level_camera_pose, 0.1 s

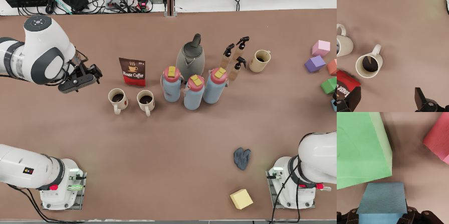R 871 1011 428, 0 93 -37, 100 0 0, 54. L -353 772 418, 0 100 1, -92 0 -40, 85. Camera 1036, -2 93 36, 100 2 0
R718753357500593463600500500054 L412693355500600501408500460085

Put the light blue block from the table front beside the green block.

R718753357500593463600500500021 L412693355499600501408500460086
